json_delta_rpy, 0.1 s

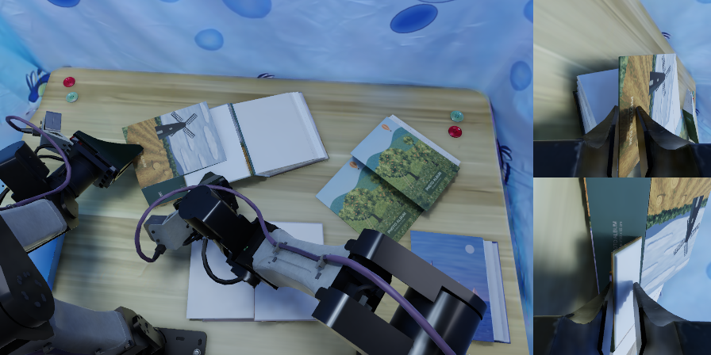R 302 157 44, 59 59 -54, 52 23 82, 18. L 351 311 64, 87 -34 -36, 11 -57 82, 16. Camera 56 0 719, 36 6 -93, 8 -100 -4

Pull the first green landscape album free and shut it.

{"right": {"grip": 0.00}, "left": {"position": {"x": -0.1, "y": -0.1, "z": 0.3}, "grip": 0.00}}
